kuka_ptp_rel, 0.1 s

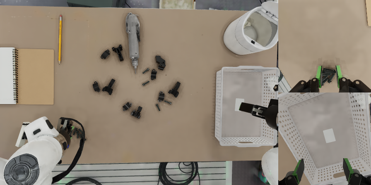R joints 2 -13 -4 -137 -1 125 18, 461 -429 127, 0 0 -100, -30 -95 0, 83. L joints -24 -10 -4 -150 0 140 -102, 374 211 30, 0 0 -100, 97 -24 0, 29. Camera 557 -4 803, -5 -6 -100, 0 -100 6

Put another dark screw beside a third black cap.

R: GRIP(83.2)
L: PTP_REL {A1 0.01, A2 -1.19, A3 -0.02, A4 0.51, A5 -0.06, A6 -1.72, A7 0.05}
L: GRIP(0.0)
